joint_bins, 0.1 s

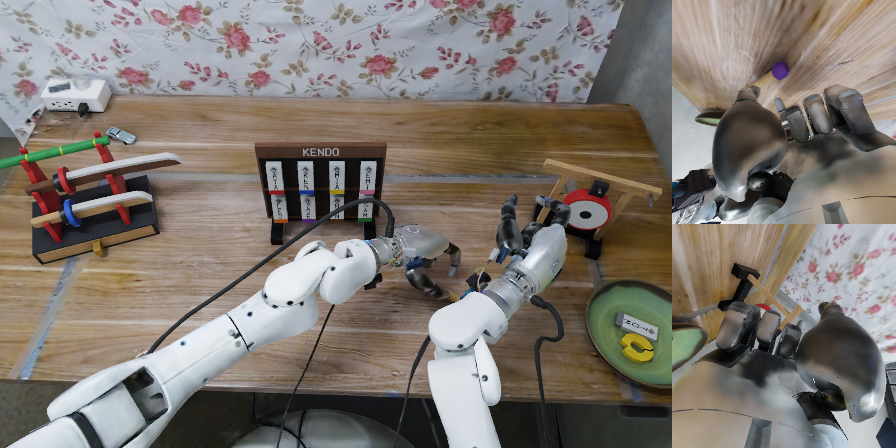R joints -71 1 -5 -116 -19 -29 -49, 554 -351 196, 100 -2 6, 2 100 7, 33, tips 29 -137 246, 30 -180 245, 29 -143 144, 51 -138 138, 63 -148 117. L joints 26 12 60 -82 42 8 -24, 480 -235 48, -19 -41 -89, 91 -41 0, 32, tips -45 148 230, -42 190 229, -14 157 133, 6 160 130, 24 168 117. Camera 32 -28 877, 57 0 -82, -1 -100 0

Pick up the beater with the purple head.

128 128 128 128 128 128 128 94 128 128 128 128 128 128 128 128 128 128 128 128 128 128 128 128 127 129 131 128 127 130 94 128 128 128 128 128 128 128 128 128 128 128 128 128 128 128
